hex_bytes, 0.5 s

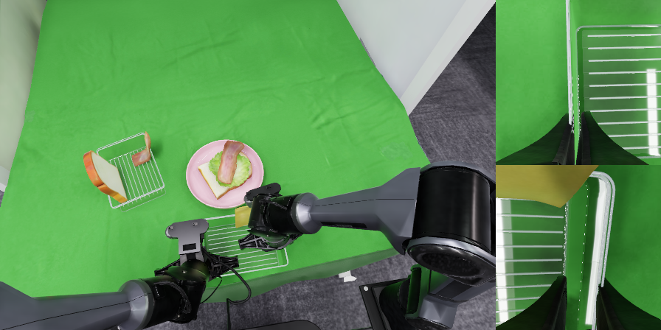R 73 658 175, 18 98 9, 95 -19 23, 20. L -103 653 129, -4 92 40, 99 -2 15, 4. Camera 692, 0 87 50, 100 0 0

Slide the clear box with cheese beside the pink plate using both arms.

7F88018007FC7F27F2D8E80A8207F77E5810812FD9
